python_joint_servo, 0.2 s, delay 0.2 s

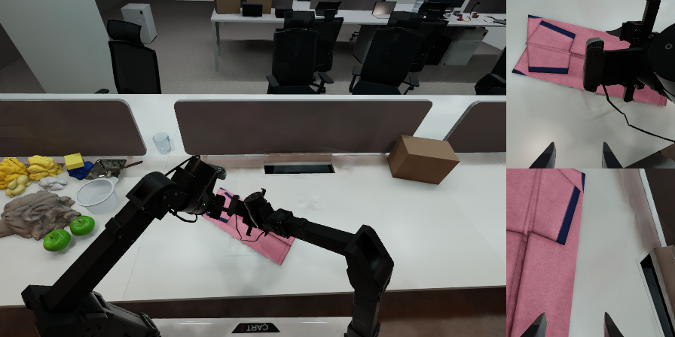R joints 45 106 76 -11 23 -41, 409 8 130, 74 22 -64, 67 -34 66, 38. L joints -40 82 105 -77 -10 -15, 281 118 321, 50 -24 -83, -37 -93 5, 30. Camera -98 27 856, 70 -3 -71, -2 -100 3
right.servo_j([0.778, 1.855, 1.333, -0.187, 0.401, -0.722])
right.gripper.move(0.038)
left.servo_j([-0.704, 1.437, 1.833, -1.341, -0.174, -0.270])
left.gripper.move(0.030)

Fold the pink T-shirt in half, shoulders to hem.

right.servo_j([0.735, 1.703, 1.367, -0.389, 0.286, -0.743])
left.servo_j([-0.583, 1.513, 1.781, -1.197, -0.107, -0.213])
